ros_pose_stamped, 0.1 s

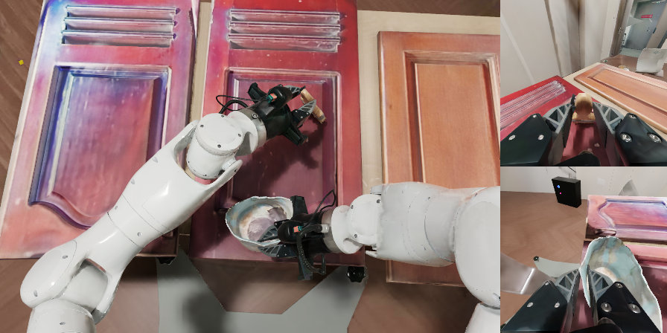R 294 7 126, -14 69 -71, 98 18 -1, 8. L 583 -37 168, 64 -63 -44, -69 -72 2, 27. Camera 176 27 1001, 29 3 -96, 11 -99 0
right_pose: {position: {x: 0.2941, y: 0.0074, z: 0.1255}, orientation: {x: -0.592, y: -0.709, z: -0.241, w: 0.298}}
right_gripper: {position: 0.0084}
left_pose: {position: {x: 0.5827, y: -0.0371, z: 0.1680}, orientation: {x: 0.789, y: -0.312, z: 0.488, w: 0.206}}
left_gripper: {position: 0.0271}

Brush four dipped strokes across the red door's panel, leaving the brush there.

right_pose: {position: {x: 0.2942, y: 0.0074, z: 0.1256}, orientation: {x: -0.592, y: -0.709, z: -0.241, w: 0.298}}
right_gripper: {position: 0.0044}
left_pose: {position: {x: 0.5858, y: -0.0500, z: 0.1661}, orientation: {x: 0.793, y: -0.309, z: 0.485, w: 0.201}}
left_gripper: {position: 0.0000}
